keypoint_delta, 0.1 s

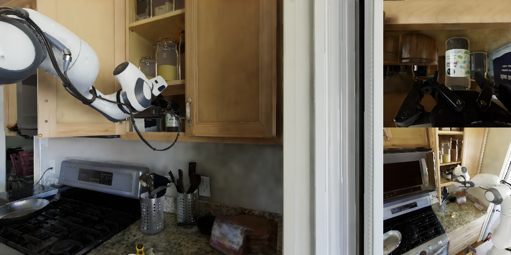R -103 -56 953, 41 42 81, -89 -2 46, 88. Camera 546, 0 1 100, 100 0 0

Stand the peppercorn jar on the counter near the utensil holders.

R507499527499499502498504499
